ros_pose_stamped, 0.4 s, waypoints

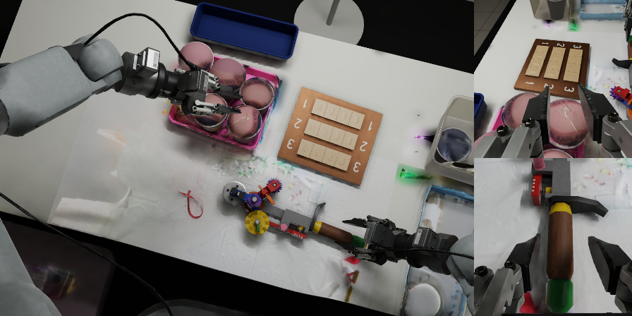R 321 -148 51, 7 70 -71, 100 -9 1, 47. L 496 137 203, 15 -82 -55, -98 -18 0, 26. Camera 142 42 1317, 22 6 -97, 26 -97 0
right_pose: {position: {x: 0.3208, y: -0.1479, z: 0.0508}, orientation: {x: -0.683, y: -0.624, z: -0.283, w: 0.254}}
right_gripper: {position: 0.0474}
left_pose: {position: {x: 0.4955, y: 0.1367, z: 0.2034}, orientation: {x: 0.675, y: -0.566, z: 0.365, w: 0.303}}
left_gripper: {position: 0.0260}

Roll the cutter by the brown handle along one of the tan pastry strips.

right_pose: {position: {x: 0.3205, y: -0.1283, z: 0.0312}, orientation: {x: -0.690, y: -0.616, z: -0.284, w: 0.252}}
right_gripper: {position: 0.0483}
left_pose: {position: {x: 0.4956, y: 0.1367, z: 0.2035}, orientation: {x: 0.675, y: -0.566, z: 0.364, w: 0.303}}
left_gripper: {position: 0.0272}
